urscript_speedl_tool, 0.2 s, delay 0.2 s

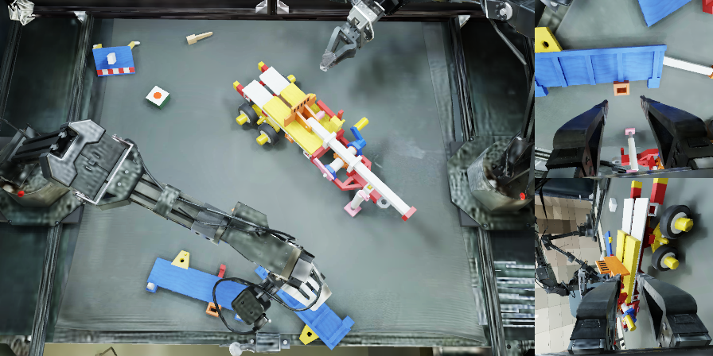R 120 866 576, -73 36 -59, 19 92 33, 18. L 60 918 169, 10 99 11, -69 -1 72, 39. Camera 993, 0 93 35, 100 0 0

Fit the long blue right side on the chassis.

speedl(in_tool([0.000, 0.000, 0.000, 0.00, 0.00, 0.00]), a=5) # right
rq_move(175) # right
speedl(in_tool([0.000, 0.000, 0.000, 0.00, 0.00, 0.00]), a=5) # left
rq_move(86) # left
